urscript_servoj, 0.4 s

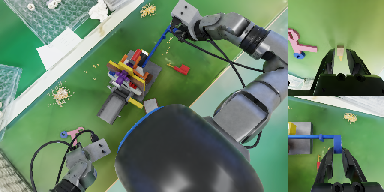R joints 2 -69 -6 -11 64 46 8, 256 -293 113, 57 13 -81, 23 -97 1, 16. L joints -58 69 -95 -29 11 58 -44, 181 205 15, 6 19 -98, -96 28 0, 25. Camera 91 14 765, 14 -13 -98, -69 -72 0
servoj([0.0298, -1.2072, -0.1028, -0.1856, 1.1152, 0.8069, 0.1419]) # right
rq_move(206) # right
servoj([-1.0171, 1.1982, -1.6589, -0.5139, 0.1856, 1.0117, -0.7684]) # left
rq_move(177) # left

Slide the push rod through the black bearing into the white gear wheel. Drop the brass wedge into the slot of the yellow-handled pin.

rq_move(255) # right
servoj([-1.0142, 1.1944, -1.6604, -0.5058, 0.1877, 1.0064, -0.7649]) # left
rq_move(255) # left
